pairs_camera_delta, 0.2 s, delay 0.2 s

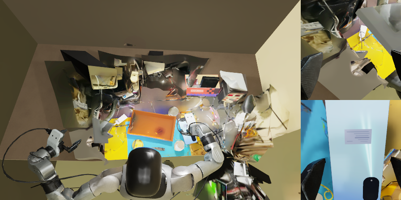R 222 177 1113, -6 16 99, 98 -19 9, 82. L -354 165 856, 45 -39 80, 85 47 -25, 82. Camera 1113, 0 -40 -92

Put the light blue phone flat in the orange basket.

R: position x=+1 y=+6 z=+9 rotation rx=-0.4 ry=+0.1 rz=+0.0 grip=-2
